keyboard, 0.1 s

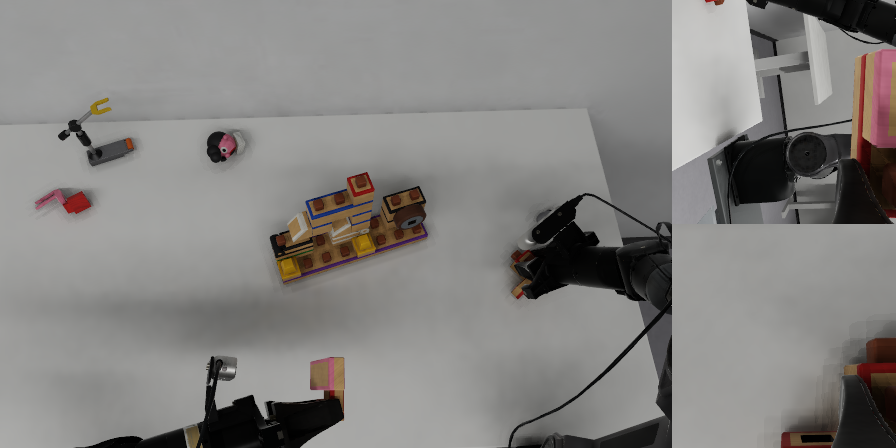R 318 821 323, -31 87 38, 78 0 63, 31. L -8 631 72, 93 18 31, 24 -96 -15, 31. Camera 853, 0 90 43, 100 -1 0

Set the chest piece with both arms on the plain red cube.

R> d1 r1 w1 x11 L> x11
